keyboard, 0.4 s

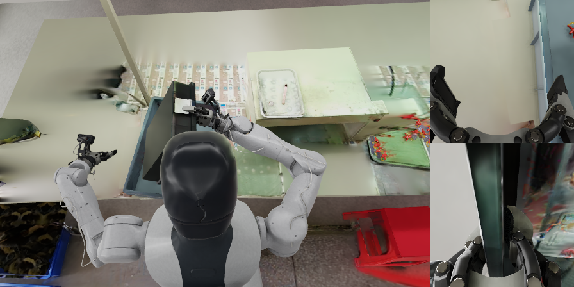R -140 761 538, -88 -46 11, -46 89 -4, 11. L -572 1057 518, 12 58 80, 99 -1 -13, 121. Camera 1289, -2 89 46, 100 2 0

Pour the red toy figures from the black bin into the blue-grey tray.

R> d10 r14 s12 i1 l3 x11
